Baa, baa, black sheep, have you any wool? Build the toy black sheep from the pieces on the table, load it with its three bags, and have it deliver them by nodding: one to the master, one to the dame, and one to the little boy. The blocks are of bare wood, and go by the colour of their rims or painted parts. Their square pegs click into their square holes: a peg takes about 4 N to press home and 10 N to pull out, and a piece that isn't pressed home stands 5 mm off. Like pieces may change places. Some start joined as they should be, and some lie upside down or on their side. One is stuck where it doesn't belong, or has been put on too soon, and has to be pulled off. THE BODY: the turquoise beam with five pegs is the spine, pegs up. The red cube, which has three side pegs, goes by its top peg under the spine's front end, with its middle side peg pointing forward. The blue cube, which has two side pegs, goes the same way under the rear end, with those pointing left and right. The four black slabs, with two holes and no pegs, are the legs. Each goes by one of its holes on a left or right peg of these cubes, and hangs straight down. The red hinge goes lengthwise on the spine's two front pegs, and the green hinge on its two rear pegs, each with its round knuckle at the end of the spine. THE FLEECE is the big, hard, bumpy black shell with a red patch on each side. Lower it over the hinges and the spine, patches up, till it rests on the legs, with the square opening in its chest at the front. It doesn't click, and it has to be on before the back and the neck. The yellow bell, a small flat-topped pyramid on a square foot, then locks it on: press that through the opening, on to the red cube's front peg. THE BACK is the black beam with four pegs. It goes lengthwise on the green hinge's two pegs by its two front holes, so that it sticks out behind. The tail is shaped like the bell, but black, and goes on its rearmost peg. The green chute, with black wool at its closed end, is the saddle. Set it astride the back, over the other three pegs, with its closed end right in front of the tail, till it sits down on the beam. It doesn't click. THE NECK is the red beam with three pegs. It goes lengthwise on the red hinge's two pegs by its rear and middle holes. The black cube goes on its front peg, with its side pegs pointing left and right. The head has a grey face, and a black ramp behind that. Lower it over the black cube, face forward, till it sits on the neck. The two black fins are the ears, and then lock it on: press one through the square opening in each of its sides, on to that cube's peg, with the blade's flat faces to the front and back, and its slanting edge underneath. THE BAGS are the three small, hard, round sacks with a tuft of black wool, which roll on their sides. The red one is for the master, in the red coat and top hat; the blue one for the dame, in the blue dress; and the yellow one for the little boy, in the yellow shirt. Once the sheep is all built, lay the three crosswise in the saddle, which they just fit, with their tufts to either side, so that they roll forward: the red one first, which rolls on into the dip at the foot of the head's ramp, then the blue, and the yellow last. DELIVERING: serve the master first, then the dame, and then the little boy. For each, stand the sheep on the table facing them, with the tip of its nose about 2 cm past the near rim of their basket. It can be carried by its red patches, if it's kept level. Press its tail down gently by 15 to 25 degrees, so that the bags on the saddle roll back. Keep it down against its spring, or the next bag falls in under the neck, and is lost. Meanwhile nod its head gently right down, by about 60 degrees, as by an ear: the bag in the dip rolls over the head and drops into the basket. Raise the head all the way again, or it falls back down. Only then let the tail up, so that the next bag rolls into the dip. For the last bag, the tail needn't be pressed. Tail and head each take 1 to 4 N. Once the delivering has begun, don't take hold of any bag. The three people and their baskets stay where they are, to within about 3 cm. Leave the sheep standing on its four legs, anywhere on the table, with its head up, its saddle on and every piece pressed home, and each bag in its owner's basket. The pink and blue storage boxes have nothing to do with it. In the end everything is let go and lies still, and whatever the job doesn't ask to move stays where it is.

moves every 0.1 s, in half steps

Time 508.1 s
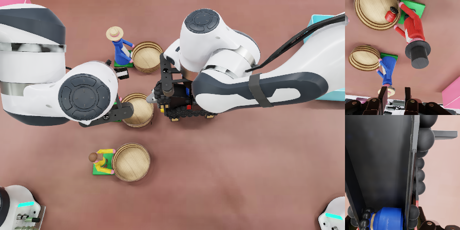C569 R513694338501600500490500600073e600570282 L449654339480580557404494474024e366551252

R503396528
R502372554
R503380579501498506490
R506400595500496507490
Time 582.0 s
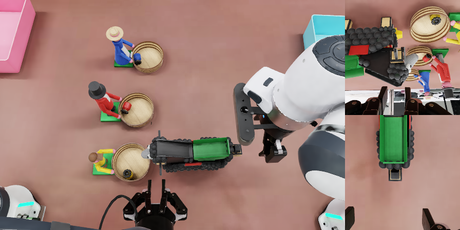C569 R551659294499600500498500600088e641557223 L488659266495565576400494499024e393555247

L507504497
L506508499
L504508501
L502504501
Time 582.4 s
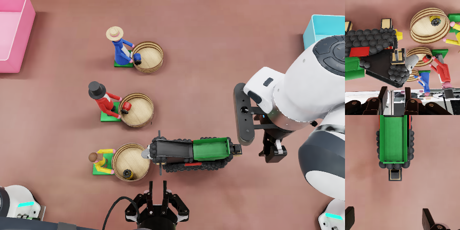C569 R551659294499600500498500600088e641557223 L488660266494565576400492498024e395555247

hold
L501498503
L501496503
L499496504
L498496503
L498498503
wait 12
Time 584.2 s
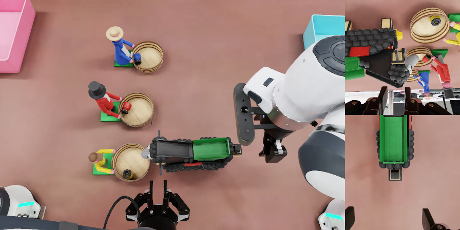C569 R551659294499600500498500600088e641557223 L488660266494565576400492498024e395555247

hold
hold
hold
hold
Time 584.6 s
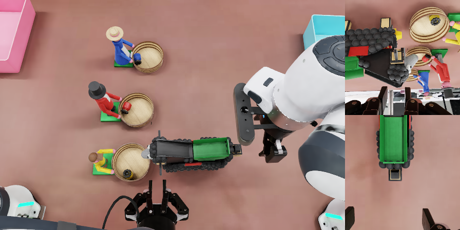C569 R551659294499600500498500600088e641557223 L488660266493565576400492498024e394555247

done
